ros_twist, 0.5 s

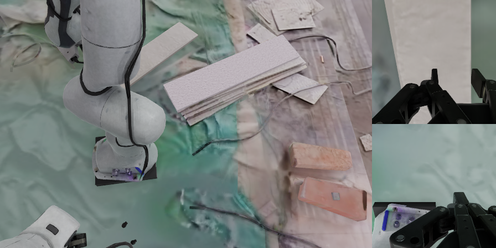R -149 39 216, -5 22 -97, -100 -5 5, 1. L -100 651 24, 16 -29 -94, -47 82 -33, 48. Camera 126 -32 927, 6 43 -90, 99 -13 0

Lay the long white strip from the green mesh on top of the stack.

right_twist: {linear: {x: 0.000, y: 0.000, z: 0.000}, angular: {x: 0.00, y: 0.00, z: 0.00}}
right_gripper: {position: 0.000}
left_twist: {linear: {x: 0.009, y: -0.016, z: 0.000}, angular: {x: 0.00, y: 0.00, z: 0.00}}
left_gripper: {position: 0.047}
